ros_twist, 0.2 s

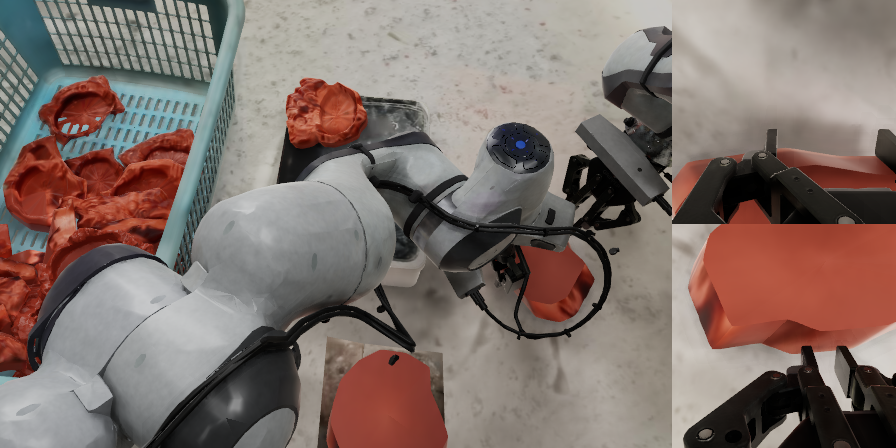R 528 -391 46, -23 44 -87, 89 45 -1, 20. L 486 -266 14, 4 -11 -99, 94 34 0, 73. Camera 77 -4 954, 46 -3 -89, -7 -100 0

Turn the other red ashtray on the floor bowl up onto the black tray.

right_twist: {linear: {x: -0.037, y: 0.017, z: 0.003}, angular: {x: -0.01, y: -0.02, z: -0.45}}
right_gripper: {position: 0.020}
left_twist: {linear: {x: 0.008, y: 0.033, z: 0.000}, angular: {x: -0.01, y: 0.00, z: -0.43}}
left_gripper: {position: 0.073}
